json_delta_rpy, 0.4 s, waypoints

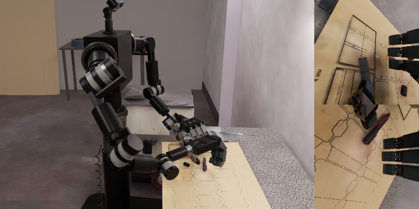R 507 -199 63, 12 1 -99, -99 -4 -12, 47, tips -112 -62 133, -113 -117 135, -88 -135 134, -64 -153 127. L 434 -24 43, 22 -13 -97, 87 -43 25, 71, tips -111 59 136, -128 137 136, -103 156 136, -78 174 128. Base. Camera 482 -1601 875, -14 93 -34, 99 15 0

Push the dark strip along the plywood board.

{"right": {"position": {"x": 8.5, "y": -1.1, "z": -27.5}, "rotation": {"roll": -0.1, "pitch": 0.1, "yaw": -1.3}, "grip": 0.32, "thumb": {"thumb_x": 0.1, "thumb_y": -2.6, "thumb_z": -1.8}, "index": {"index_x": 7.4, "index_y": 9.3, "index_z": -3.5}, "middle": {"middle_x": 6.9, "middle_y": 9.3, "middle_z": -3.2}, "ring": {"ring_x": 7.0, "ring_y": 10.2, "ring_z": -3.2}}, "left": {"position": {"x": -28.9, "y": 12.5, "z": -0.1}, "rotation": {"roll": 0.4, "pitch": -1.3, "yaw": 20.3}, "grip": 0.61, "thumb": {"thumb_x": 1.0, "thumb_y": 0.5, "thumb_z": -0.3}, "index": {"index_x": 0.5, "index_y": -0.5, "index_z": 0.1}, "middle": {"middle_x": 0.5, "middle_y": -0.7, "middle_z": 0.1}}, "base": {"forward": 0.2, "left": 0.0, "turn_left": -0.1}}
